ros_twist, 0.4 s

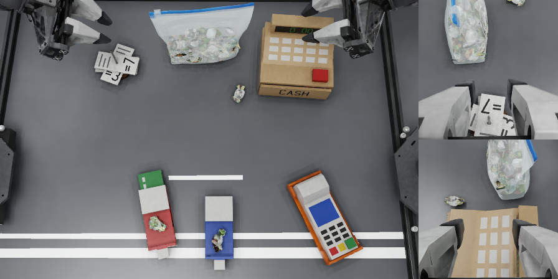R 246 -185 173, 2 80 -60, 100 -2 1, 44. L 246 180 158, 0 -79 -61, -100 1 -1, 29. Camera -158 -16 826, 28 1 -96, 0 -100 -1

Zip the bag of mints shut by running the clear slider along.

right_twist: {linear: {x: -0.043, y: -0.085, z: -0.030}, angular: {x: -0.03, y: 0.01, z: 0.00}}
right_gripper: {position: 0.045}
left_twist: {linear: {x: -0.040, y: 0.092, z: -0.029}, angular: {x: 0.01, y: 0.01, z: 0.00}}
left_gripper: {position: 0.030}
